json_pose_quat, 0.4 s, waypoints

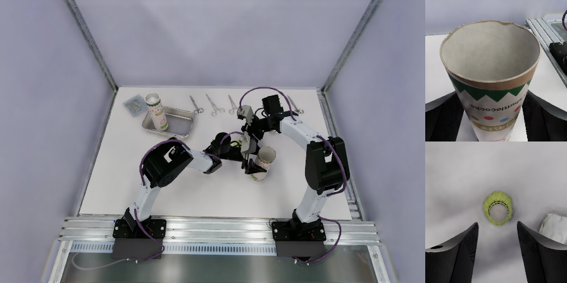R 382 -120 100, 25 66 -71, 94 -35 0, 49. L 239 -180 131, -15 -99 1, -99 15 -1, 64. Camera -171 16 963, 52 1 -86, 1 -100 -1
{"right": {"position": [0.382, -0.120, 0.100], "rotation": [0.217, -0.761, -0.526, -0.311], "gripper": 0.049}, "left": {"position": [0.239, -0.180, 0.131], "rotation": [0.537, 0.456, -0.536, 0.465], "gripper": 0.064}}

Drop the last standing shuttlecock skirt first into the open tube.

{"right": {"position": [0.392, -0.104, 0.065], "rotation": [0.217, -0.765, -0.522, -0.308], "gripper": 0.048}, "left": {"position": [0.240, -0.178, 0.128], "rotation": [0.536, 0.470, -0.534, 0.454], "gripper": 0.050}}
